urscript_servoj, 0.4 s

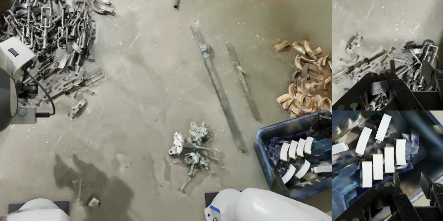R joints -22 -19 -24 -150 -8 115 -20, 226 -536 177, -22 22 -95, 36 92 13, 35. L joints 8 -34 -3 -162 -3 128 6, 335 337 202, 0 0 -100, 0 100 0, 44. Camera 111 122 1046, 21 -20 -96, -5 -98 20
servoj([-0.3759, -0.3344, -0.4214, -2.6217, -0.1464, 2.0035, -0.3428]) # right
rq_move(152) # right
servoj([0.1336, -0.5872, -0.0470, -2.8222, -0.0483, 2.2417, 0.1007]) # left
rq_move(128) # left

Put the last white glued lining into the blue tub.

halt
